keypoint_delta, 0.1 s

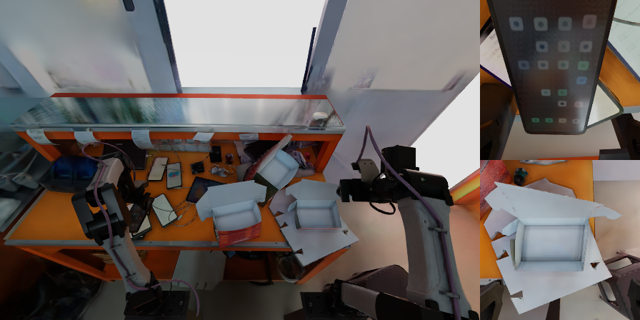R 375 535 345, 0 87 50, 100 0 -1, 90. L -456 739 403, -4 97 -22, 99 1 -13, 89. Camera 846, 0 74 67, 100 0 0

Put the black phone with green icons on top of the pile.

R500500500 L520446469513506563503507556
